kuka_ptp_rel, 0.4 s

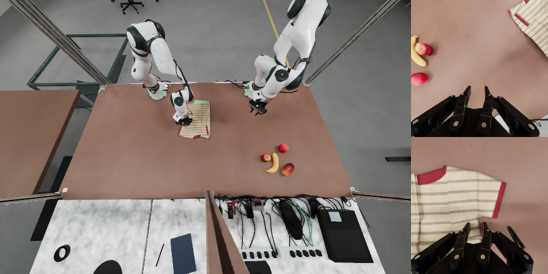R joints 80 23 -34 -138 30 154 22, 356 -195 16, 0 -1 -100, -1 -100 1, 38. L joints -40 -25 17 -147 9 123 15, 375 385 243, 0 1 -100, -70 -72 0, 39. Camera 877 -12 1040, -35 1 -94, 1 100 0

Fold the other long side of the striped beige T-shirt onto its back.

R: PTP_REL {A1 -0.30, A2 -0.19, A3 0.24, A4 -0.13, A5 -0.47, A6 0.08, A7 0.36}
R: GRIP(38.3)
L: GRIP(38.1)
